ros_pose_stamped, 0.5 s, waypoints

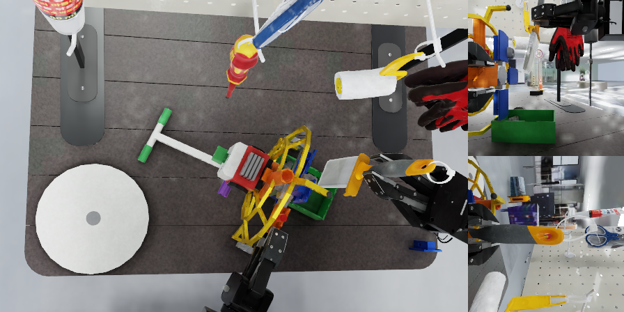R 502 -105 258, 45 89 3, 89 -45 -1, 20. L 406 7 122, 89 -46 -1, 0 0 -100, 27. Camera 446 212 856, 12 -19 -98, -1 -98 19
right_pose: {position: {x: 0.5015, y: -0.1047, z: 0.2581}, orientation: {x: -0.594, y: -0.362, z: -0.611, w: 0.379}}
right_gripper: {position: 0.0196}
left_pose: {position: {x: 0.4062, y: 0.0073, z: 0.1216}, orientation: {x: -0.368, y: 0.606, z: -0.602, w: 0.367}}
left_gripper: {position: 0.0270}

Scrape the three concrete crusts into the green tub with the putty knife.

right_pose: {position: {x: 0.5004, y: -0.1067, z: 0.2630}, orientation: {x: -0.593, y: -0.361, z: -0.612, w: 0.378}}
right_gripper: {position: 0.0000}
left_pose: {position: {x: 0.4039, y: 0.0085, z: 0.1283}, orientation: {x: -0.371, y: 0.605, z: -0.600, w: 0.370}}
left_gripper: {position: 0.0459}
